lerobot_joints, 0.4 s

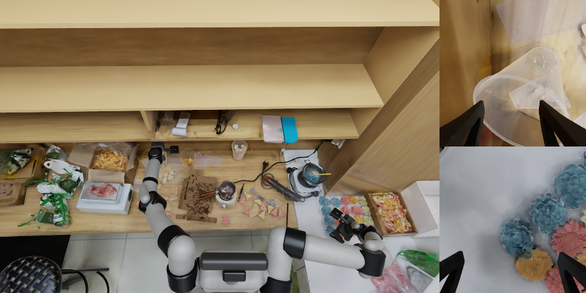R joints -28 100 -64 -82 40 -13 -43, 237 -549 83, 23 24 -94, 71 -71 -1, 89. L joints -53 28 -40 -42 -31 7 -52, 636 372 132, 37 13 -92, -91 -11 -39, 52. Camera -114 45 1346, 55 -1 -83, 0 -100 1
{"right_j1.pos": -27.8, "right_j2.pos": 100.3, "right_j3.pos": -63.9, "right_j4.pos": -82.3, "right_j5.pos": 39.9, "right_j6.pos": -12.8, "right_j7.pos": -42.9, "right_grip.pos": 99, "left_j1.pos": -53.5, "left_j2.pos": 28.0, "left_j3.pos": -39.7, "left_j4.pos": -41.7, "left_j5.pos": -30.7, "left_j6.pos": 6.7, "left_j7.pos": -51.7, "left_grip.pos": 58}

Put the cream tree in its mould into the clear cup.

{"right_j1.pos": -27.8, "right_j2.pos": 100.3, "right_j3.pos": -63.9, "right_j4.pos": -82.3, "right_j5.pos": 39.9, "right_j6.pos": -12.8, "right_j7.pos": -42.9, "right_grip.pos": 99, "left_j1.pos": -60.3, "left_j2.pos": 44.1, "left_j3.pos": -60.4, "left_j4.pos": -64.9, "left_j5.pos": -10.3, "left_j6.pos": 20.5, "left_j7.pos": -44.2, "left_grip.pos": 57}
